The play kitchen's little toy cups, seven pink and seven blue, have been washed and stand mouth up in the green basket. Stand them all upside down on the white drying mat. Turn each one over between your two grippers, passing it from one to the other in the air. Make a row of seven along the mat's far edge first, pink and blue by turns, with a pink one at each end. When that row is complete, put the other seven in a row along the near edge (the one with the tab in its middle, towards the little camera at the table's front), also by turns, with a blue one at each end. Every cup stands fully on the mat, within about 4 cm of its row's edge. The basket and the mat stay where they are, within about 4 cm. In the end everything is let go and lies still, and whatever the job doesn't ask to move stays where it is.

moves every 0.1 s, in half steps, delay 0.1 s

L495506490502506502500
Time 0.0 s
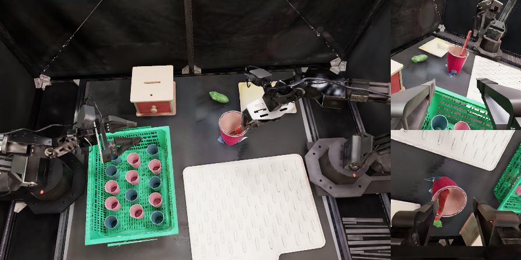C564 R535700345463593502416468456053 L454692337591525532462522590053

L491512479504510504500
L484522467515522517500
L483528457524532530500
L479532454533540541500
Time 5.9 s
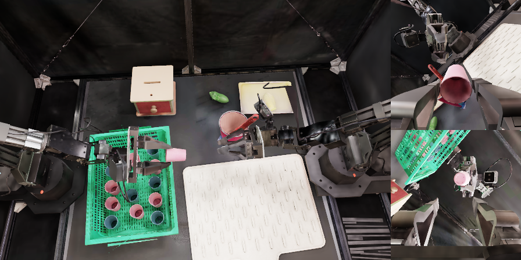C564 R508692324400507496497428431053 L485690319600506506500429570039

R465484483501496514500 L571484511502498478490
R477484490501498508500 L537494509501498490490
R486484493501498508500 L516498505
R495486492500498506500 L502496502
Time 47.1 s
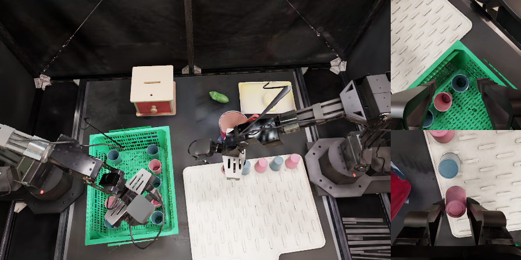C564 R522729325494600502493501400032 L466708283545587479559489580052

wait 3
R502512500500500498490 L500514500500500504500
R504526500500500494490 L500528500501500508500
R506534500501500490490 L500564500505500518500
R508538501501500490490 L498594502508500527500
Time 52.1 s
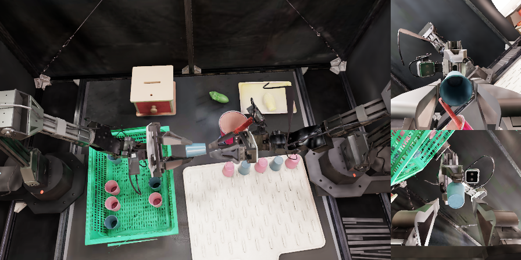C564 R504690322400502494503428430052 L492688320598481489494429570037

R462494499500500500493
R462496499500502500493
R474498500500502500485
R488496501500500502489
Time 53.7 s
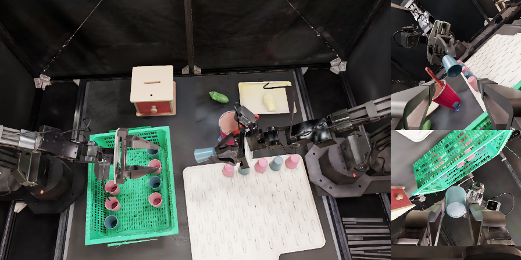C564 R505702322412548495480455413031 L465695314598519497515437576052

R508544501533478432500 L404554445475502564500
R506546500527478432500 L408554445477502566500
R508546503523478434500 L416550448481504571500
R508542503521476433500 L424540448485504573500
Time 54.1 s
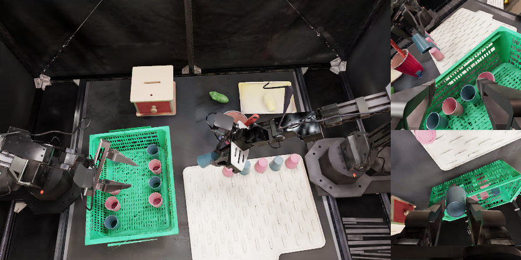C564 R507711323444583497481484403031 L446706304580560490539462584052

R506542502519476433500 L431536451492502578500
R506542502515476433500 L435532455498504578500
R506558502510482443500 L441536458507508573500
R506574502506488452500 L445542460509510567500
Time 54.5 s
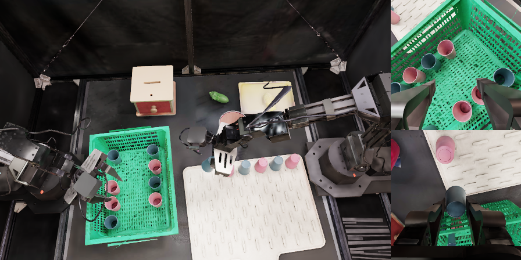C564 R508721323480598500491498400031 L434713297544589488554484583052

R504564502502494470500 L462538469509510547500
R502546502501498482500 L479532480508508531500
R500520502499500492500 L497516490505504514500
R498504502 L505504492504502506500
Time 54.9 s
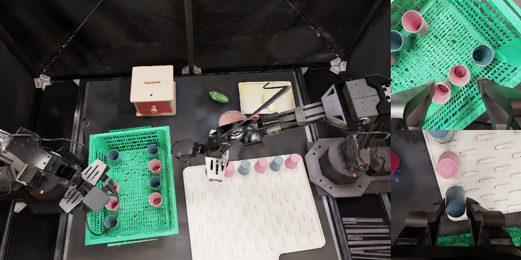C564 R509730323492600501493500400031 L429719294527596491559491580052

R498494502 L506496494
R500492502 L506494494
R500492502 L506494494
R498492502 L506496494
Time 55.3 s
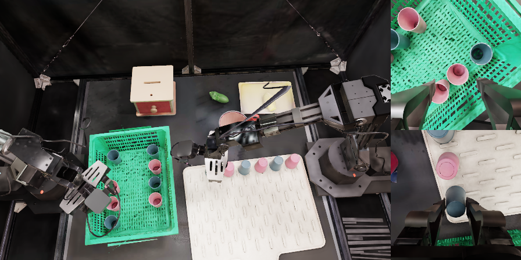C564 R509730323492600500493500400031 L429719294527596491559491580052

R498492504 L504498496
R498492502 L504498498
R500496500
R500496500
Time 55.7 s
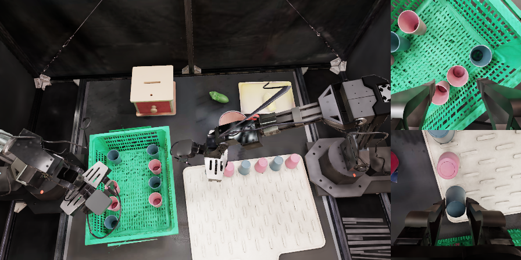C564 R508730323492600500493499400031 L430718293527596491559491580052

R500496500
R500496500
R500496500
hold
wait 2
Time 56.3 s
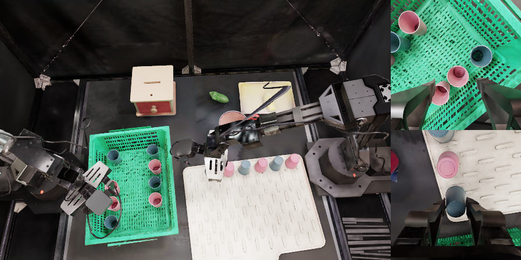C564 R508729323491600500493499400031 L430718293527596491559491580052

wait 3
R504516500498500496500 L498516500503500508500
R508530501495500492500 L498530500507500515500
R510538503493500489500 L498556502512500529500
R510544501493500489500 L498574502515502539500
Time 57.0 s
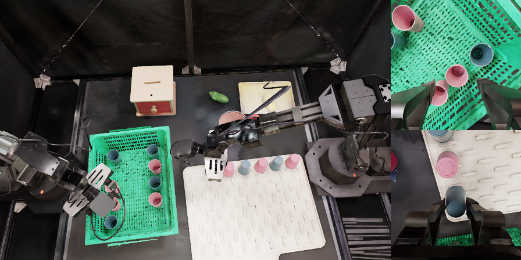C564 R508731323493600497494496400031 L430725293515599496560494580052

R508534503497500492514 L498568502513500535500
R510526501499500492500 L498554502512500527500
R510520501498500494511 L498536502507500519500
R508520501498500494500 L498526502505500512500
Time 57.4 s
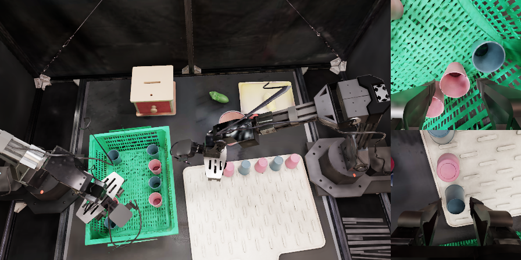C564 R509733323494600495494495400045 L429735293498600503561499579052

R506508498500500496500 L498514502504500506489
R508498501500502498500 L500506502502500502489
R506468500499502510500 L500500502500500500483
R504442500501504518500 L498500502500500500489
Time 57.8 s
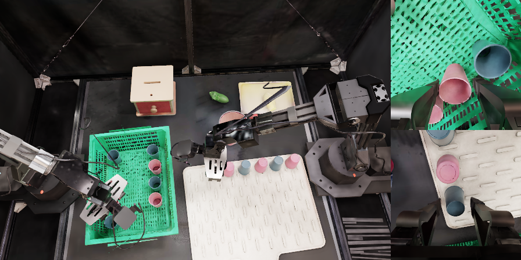C564 R509730323492600495493495400045 L429736293496600504561499579039

R500428500499512538507 L500488502496500494493
R502434500496520548507 L500476502495500490493
R502444498494522556500 L500446502488500473493
R502452496492522558500 L496424502483500461490
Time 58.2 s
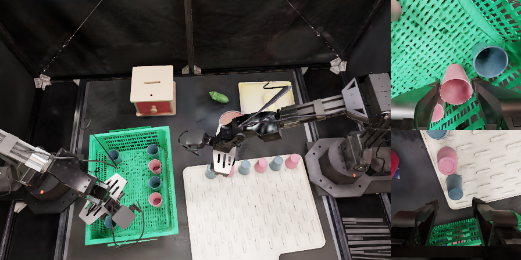C564 R510720324467594496485491402052 L431731293504600501561497579039

R504456494490522557500 L503410508480498448490
R504456494488522557500 L513406513478496442490
R504456494484520557500 L530420522479494436490
R505458492482518557500 L544434529481492432490
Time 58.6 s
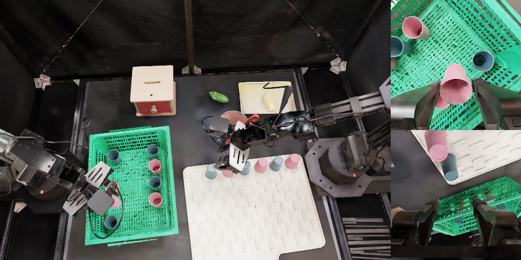C564 R510712324435576497477476406052 L433714294538591487557487581039

R504458494480516555500 L558446534487492431490
R505460492478514553500 L563450539493492431490
R504460494476512550500 L577452546501490432490
R504462494476510548500 L585454550507488434490
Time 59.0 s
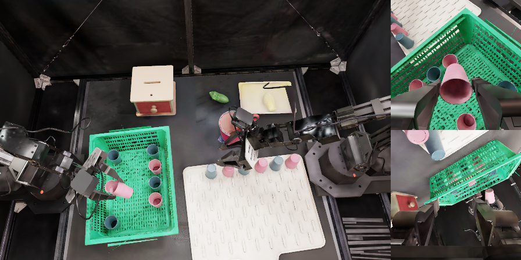C564 R511702324411546496479453414052 L447702300577562486541468585039

R503464492477506546500 L600454557515488439490
R501462492475506546500 L610456560522488441490
R497462492475504544500 L619460567530486442490
R491466491475502540500 L625462569534484442490
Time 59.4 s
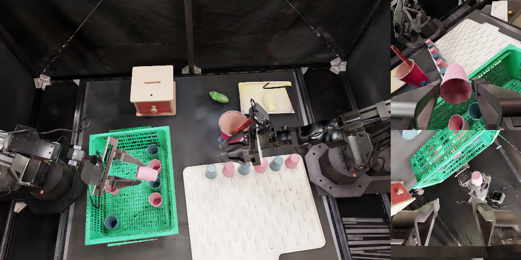C564 R510693323401516496492436424052 L467695310595531497520444580039

R479476490478500532500 L631464568534482446490
R469484490482498525500 L634462566532480450490
R469498490491496513500 L605472548520486467490
R471500492496498506500 L574482533509490481490
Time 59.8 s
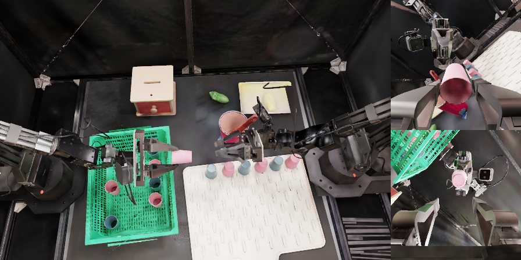C564 R506689323400502495502428430052 L489690318599506509498429570039

R478504494 L539490521505494492490
R486506495 L515492515
R490506493 L501492512
R492506493 L499494510
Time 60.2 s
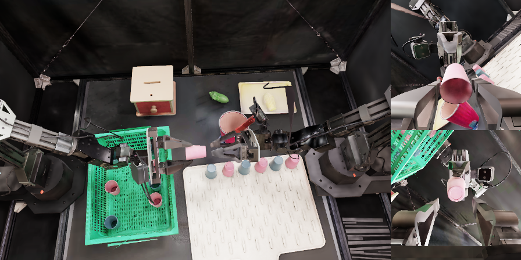C564 R505689323400501495502428431052 L492690319599504510496428570039

R492508493 L497494510
R494504494 L497494510
R496500496 L497494508
L498494506
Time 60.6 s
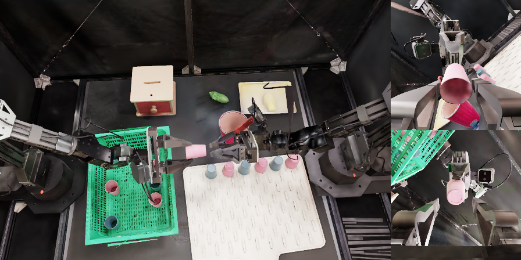C564 R504690322400502495502428431052 L492690320599504511495428569039

L498496504
hold
L498496498
hold
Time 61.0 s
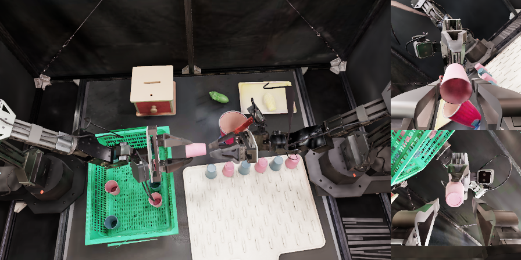C564 R504690322400502495502428431052 L492689320599503511495428569039

hold
hold
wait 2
R484498501
R468498502
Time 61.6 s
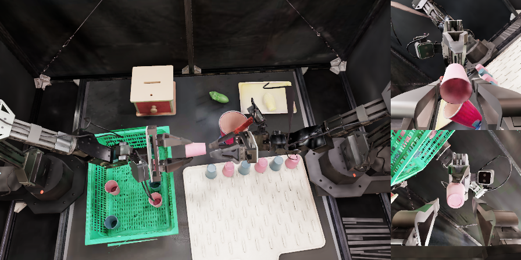C564 R503689322400501494503428431052 L492689320599503511494428569039

R460500503500502500493
R462502503500502500493
R478500504500502500486
R490498505500502500489
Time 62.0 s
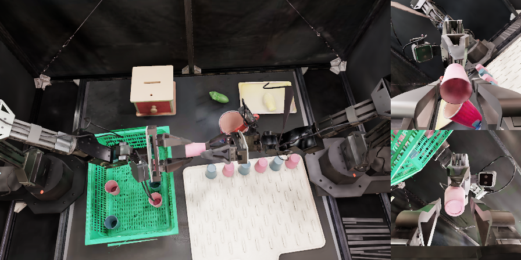C564 R497689321400501494503428431041 L492689320599503511494428569039

R496500506500502500483
R498498504500502500488
R500498504500502500492 L500502500498500500514
R498498504502500500492 L500504500498500500506
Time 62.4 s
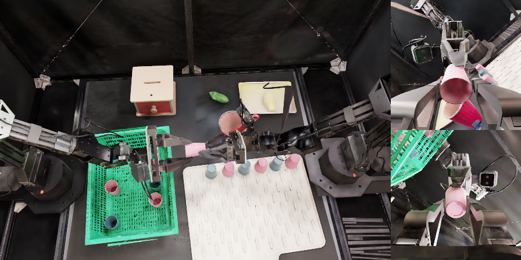C564 R497690322400502495502427431032 L492689320599503511495428569042

R516500503502500498492 L488502499500500500511
R532504506502500496490 L474502496500502502506
R526528502514500473490 L442504498500502506505
R510554501528498452490 L416508500499500510500
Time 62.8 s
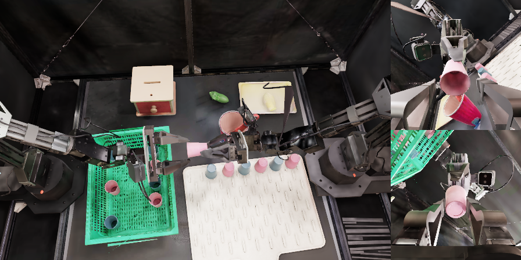C564 R499690322400506495499430429032 L487689320599504510496428569052

R496564498537492437490 L397520508500500526500
R486552495539488433490 L389532516503500538500
R486546497537484431490 L386542524506498549500
R486542495533482432490 L390550526508496551500
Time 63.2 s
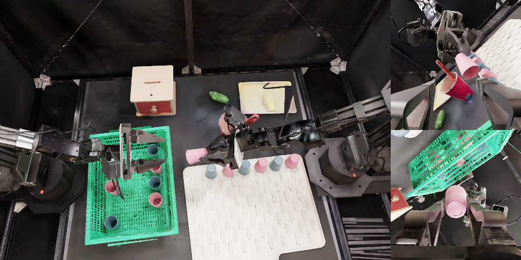C564 R497702322415552495478457412032 L466693323596526511512427567052

R488546495531478430490 L392556526508496555500
R490546497529478430490 L392560528508494559500
R492544495525476432490 L392562528505492565500
R492540495523474432490 L393564530503492568500
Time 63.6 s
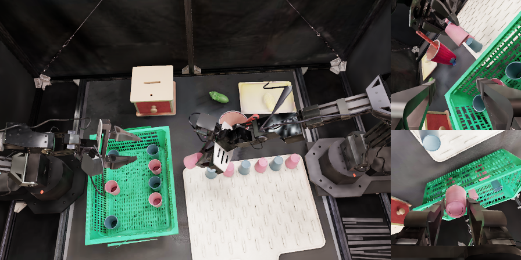C564 R495711322445584497479483404032 L446703327581557516535432564052

R496540496519474431490 L406556529499492572500
R498540496517474431490 L416550528497490574500
R500556496512478443490 L424552524493488570500
R502574496508486452490 L430556521489488563500
